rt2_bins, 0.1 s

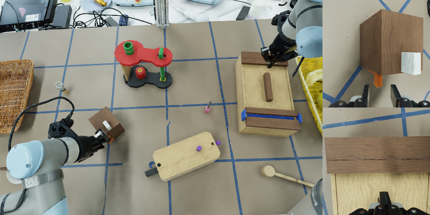R 650 -411 133, 0 0 -100, -13 -99 0, 2. L 373 228 98, 35 -28 -89, 55 -71 44, 34. Camera 174 -3 817, 41 3 -91, -3 -100 -4

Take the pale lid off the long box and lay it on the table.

0 128 128 124 128 128 128 249 128 128 128 128 128 128 157
